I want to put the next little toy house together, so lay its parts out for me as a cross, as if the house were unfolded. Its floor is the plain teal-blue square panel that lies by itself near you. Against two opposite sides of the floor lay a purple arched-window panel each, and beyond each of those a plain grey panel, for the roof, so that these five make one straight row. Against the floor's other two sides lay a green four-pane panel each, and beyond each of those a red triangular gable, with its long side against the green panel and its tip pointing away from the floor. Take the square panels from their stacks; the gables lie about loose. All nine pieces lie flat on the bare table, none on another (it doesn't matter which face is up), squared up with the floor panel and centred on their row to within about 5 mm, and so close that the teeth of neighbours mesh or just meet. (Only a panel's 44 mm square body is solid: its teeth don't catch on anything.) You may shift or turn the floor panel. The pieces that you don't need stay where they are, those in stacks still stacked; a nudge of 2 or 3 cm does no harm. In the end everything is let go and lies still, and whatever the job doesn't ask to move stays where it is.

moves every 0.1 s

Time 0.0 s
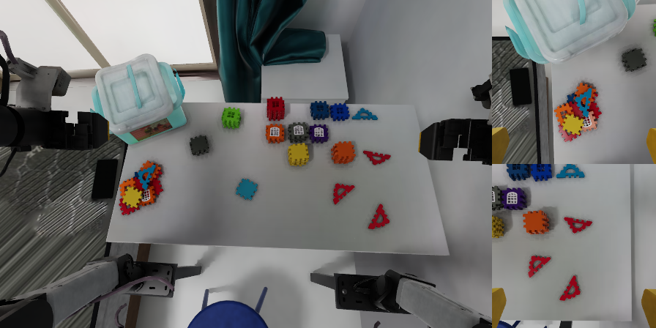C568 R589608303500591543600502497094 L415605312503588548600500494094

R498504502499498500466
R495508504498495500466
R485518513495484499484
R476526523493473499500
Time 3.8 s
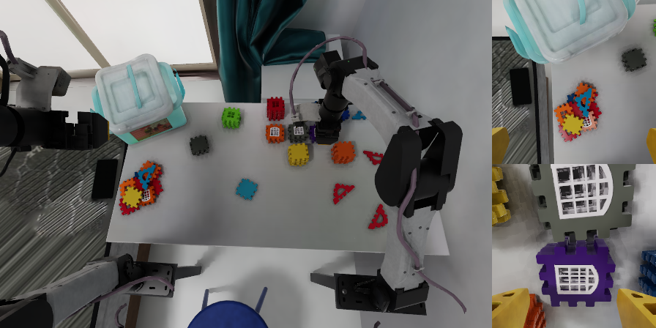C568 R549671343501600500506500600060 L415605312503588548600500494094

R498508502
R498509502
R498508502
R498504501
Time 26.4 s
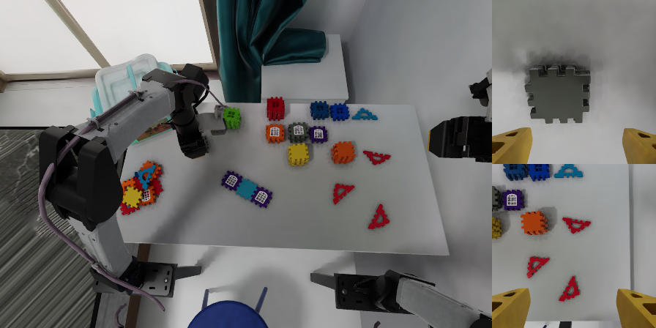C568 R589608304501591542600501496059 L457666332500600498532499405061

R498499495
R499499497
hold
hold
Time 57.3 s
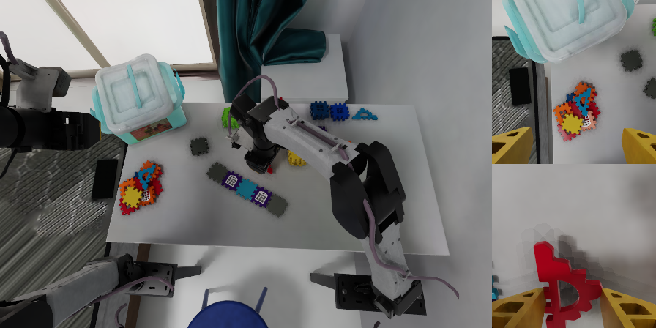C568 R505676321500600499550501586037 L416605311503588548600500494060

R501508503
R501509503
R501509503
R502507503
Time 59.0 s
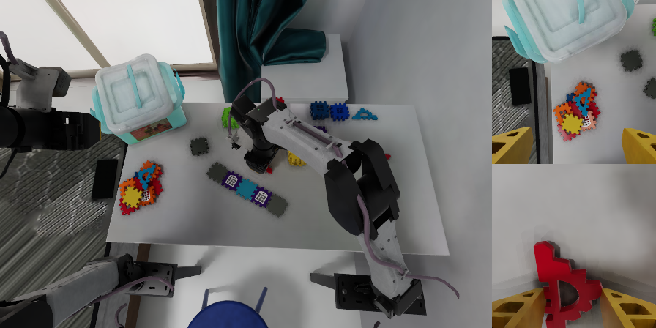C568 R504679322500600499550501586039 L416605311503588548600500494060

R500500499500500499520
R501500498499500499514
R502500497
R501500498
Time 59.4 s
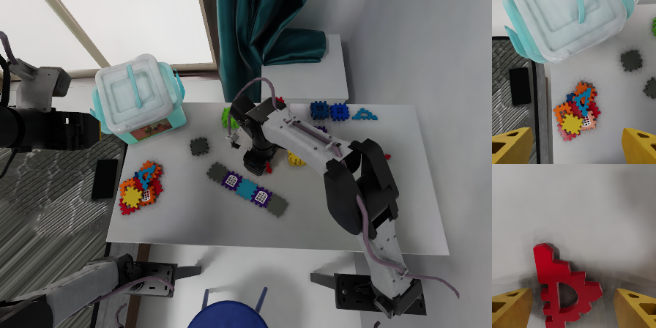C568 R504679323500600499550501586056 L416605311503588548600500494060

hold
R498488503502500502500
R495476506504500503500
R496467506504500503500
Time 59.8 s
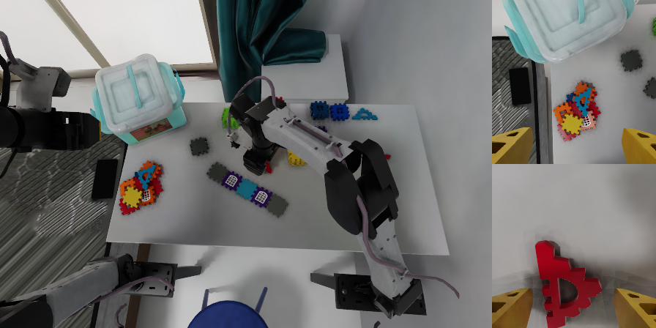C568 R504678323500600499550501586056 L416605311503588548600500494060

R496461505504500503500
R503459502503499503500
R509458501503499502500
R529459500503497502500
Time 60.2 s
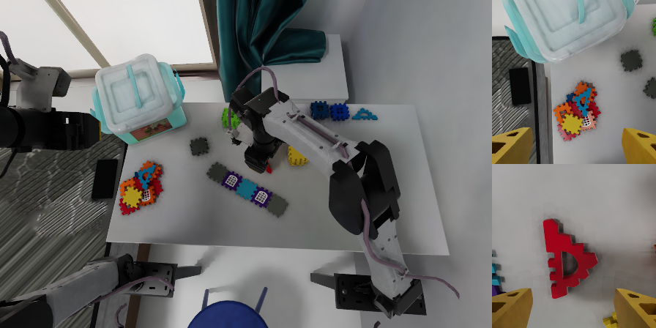C568 R506671322502600497550502587056 L416605311503588548600500494060

R545458502504495503500
R566466496503492502500
R579479490501490500500
R582489487501487500500
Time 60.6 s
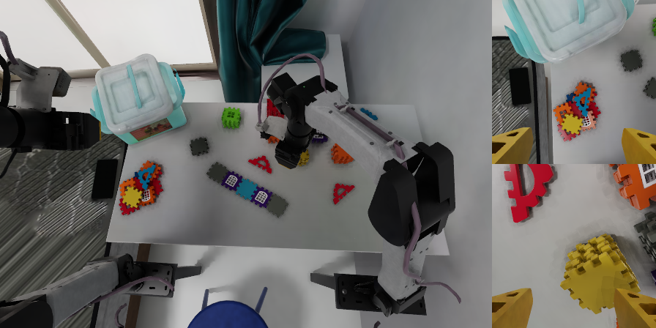C568 R528663322502600497548502588056 L416605311503588548600500494060

R582492486502486500500
R581491487502484500500
R581490489503484500500
R581492492503483500500
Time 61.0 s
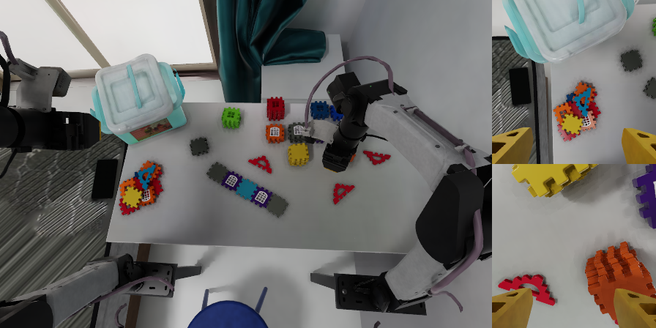C568 R557662319501600496540503591056 L416605311503588548600500494060

R581493492503482500500
R575498494502482500500
R569501496502482500500
R551508499502484500500
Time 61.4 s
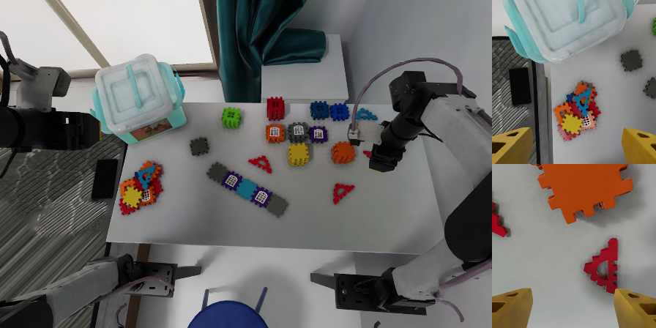C568 R583662320500600498532502595056 L416605311503588548600500494060

R535514500501487500500
R516520500500490500500
R505525499498493500500
R500523497497495500500
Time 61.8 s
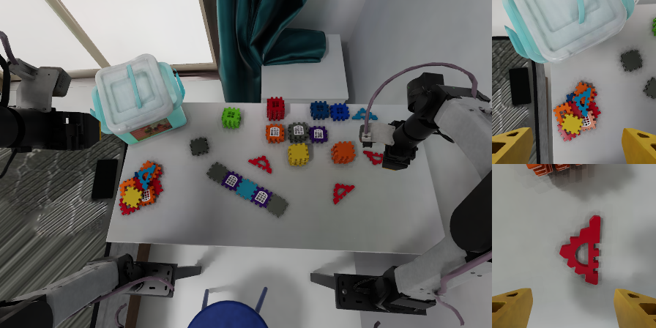C568 R590667322501600501523499597056 L416605311503588548600500494060

R499519496497497501500
R499513494497498501500
R499509493
R499507493
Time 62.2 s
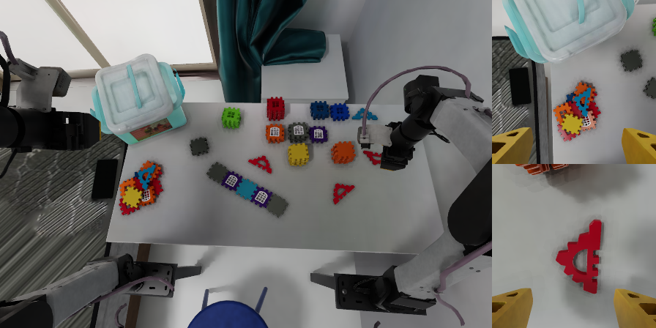C568 R590669323501600500522500598056 L416605311503588548600500494060

R499506493
R499506493
R499506493
R499505494
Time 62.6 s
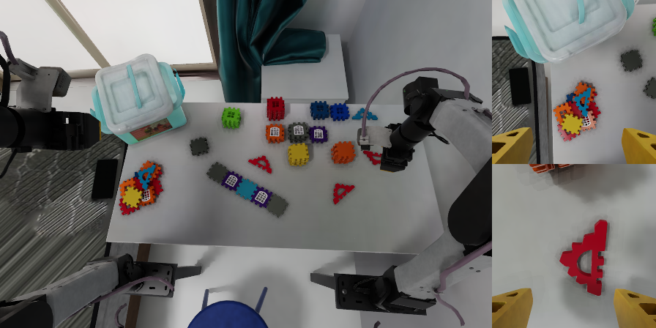C568 R590670322500600499521501598056 L416605311503588548600500494060

R499503496
R499501498
hold
hold
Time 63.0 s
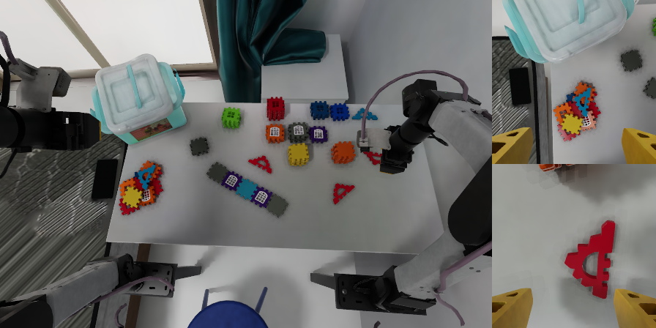C568 R590671321500600498521502598056 L416605311503588548600500494060

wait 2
R499506503
R499511505
R499515505
R498514501
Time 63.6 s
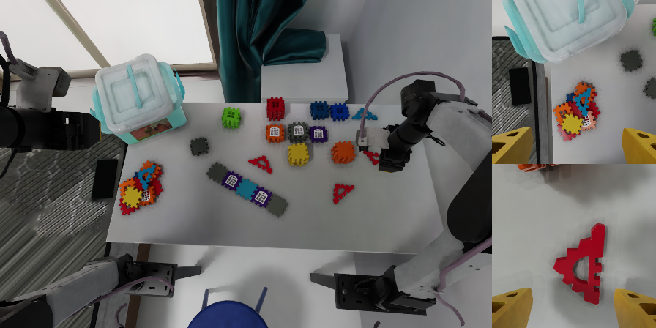C568 R590673323501600500521500598056 L416605311503588548600500494060

R498513500
R498511501
R498511502
R498512502
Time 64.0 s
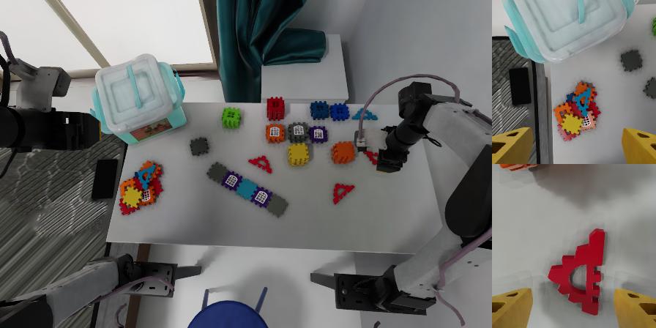C568 R590676324501600500521500598056 L416605311503588548600500494060

R498512502
R498512502
R498509501
R498506500
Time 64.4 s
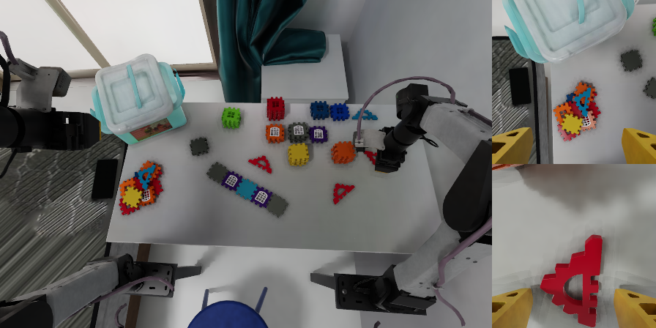C568 R590678324501600500521500598056 L416605311503588548600500494060

R498504499
R498504499
R498504499
R498504499
R498504499
R498502500
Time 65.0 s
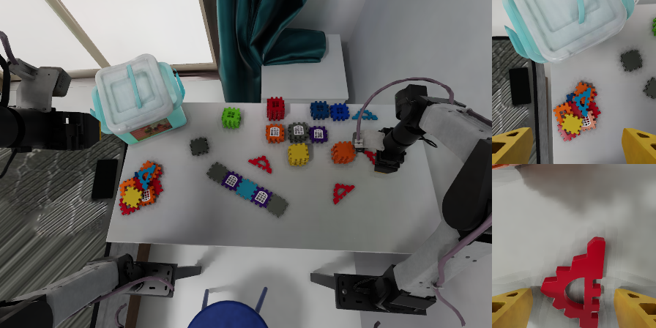C568 R590679324500600499521501598056 L416605311503588548600500494060

hold
hold
hold
hold
R500500500500500500466
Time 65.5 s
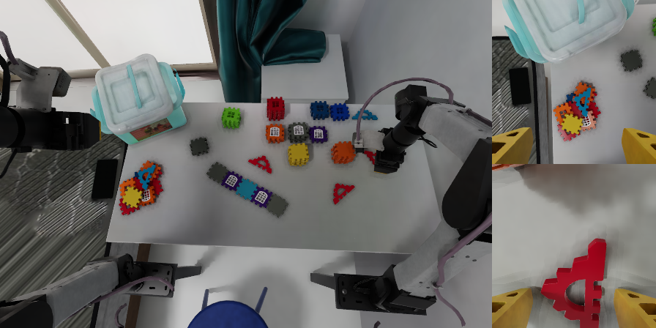C568 R590679324500600498521502598047 L416605311503588548600500494060

R500500500500500500466
R500500500500500500485
R500499500500500500487
R501489505503500499487
R502478510506500499487
R502468509506500499490
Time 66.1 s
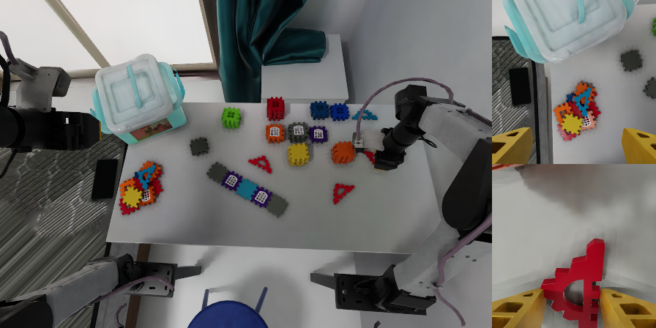C568 R590679324500600498521502598037 L416605311503588548600500494060

R502458510506500498490
R496451508507500498490
R491448506507501498490
R472453496506502499490
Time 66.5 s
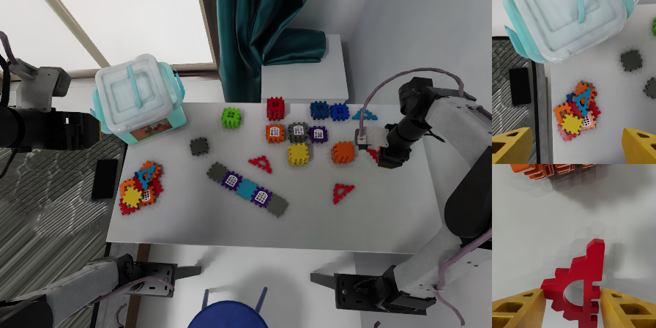C568 R589672323500600496521504598037 L416605311503588548600500494060

R456458490505504499490
R440469479504507499490
R432480468502509500490
R429488462501512500490
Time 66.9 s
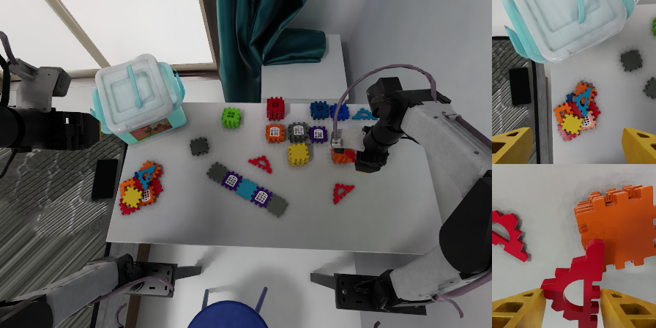C568 R571664317500600498521502598037 L416605311503588548600500494060

R430490463502514500490
R430489464503515500490
R431489464503516500490
R431490465503516501490
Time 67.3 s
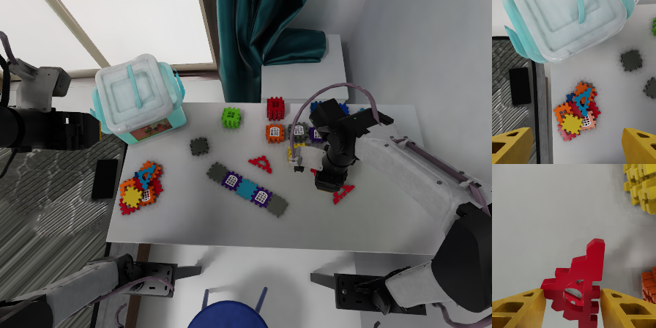C568 R542664302502600496527503596037 L416605311503588548600500494060

R431491465503517501490
R430491466502517501490
R427491468502517501490
R422491473503517502490
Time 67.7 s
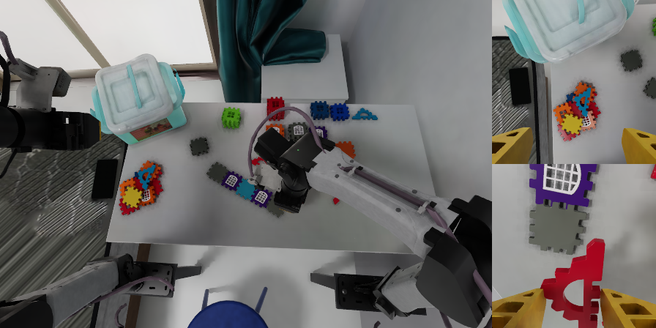C568 R518663290502600497535502594037 L416605311503588548600500494060

R421492473503517502490
R424495475502516502490
R427498478502515502490
R443505486502513502490
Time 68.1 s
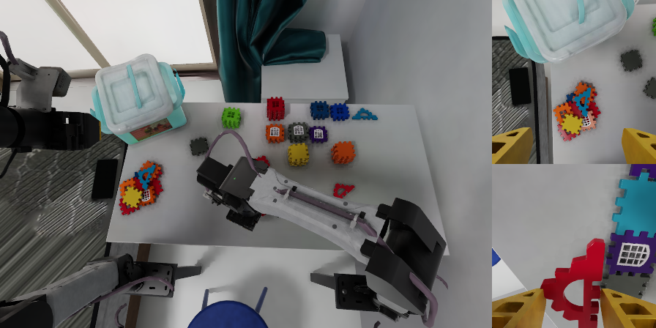C568 R493665280502600498543501590037 L416605311503588548600500494060

R456509492502511502490
R473511500502508502490
R480510505502506503490
R485506506503503503490
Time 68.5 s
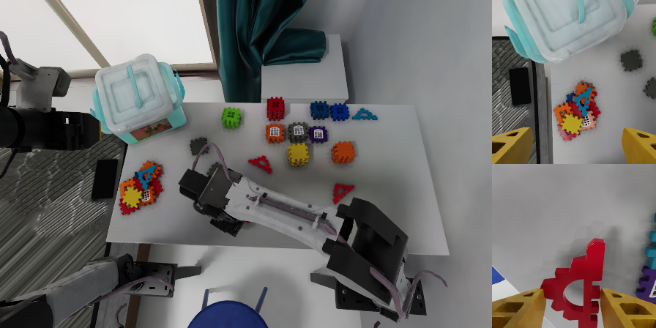C568 R486671279504600497550501587037 L416605311503588548600500494060

R487503505503502503490
R489498505503501503490
R491496504502501502490
R492494503502500502490
